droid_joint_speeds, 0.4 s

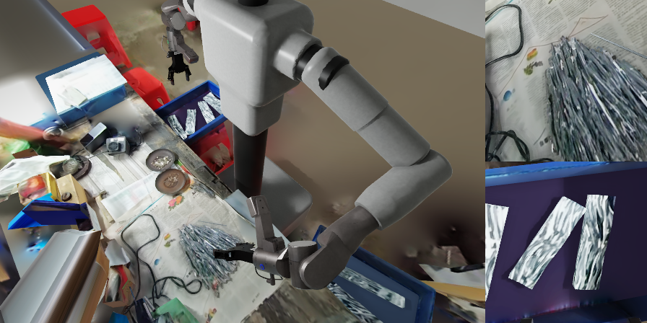R joints -77 15 60 -114 -30 -44 63, -7 -481 120, 16 14 -98, 99 -5 16, 70. L joints 20 65 1 -97 2 -33 -52, 328 283 147, 22 -68 -70, -85 23 -48, 70. Camera 468 500 892, -40 -45 -80, -75 66 0

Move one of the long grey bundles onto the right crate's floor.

[-0.22, 0.10, 0.02, -0.07, 0.02, -0.08, 0.18, 0.00, 0.43, 0.39, -0.04, 0.06, -0.09, -0.37, -0.29, 0.00]
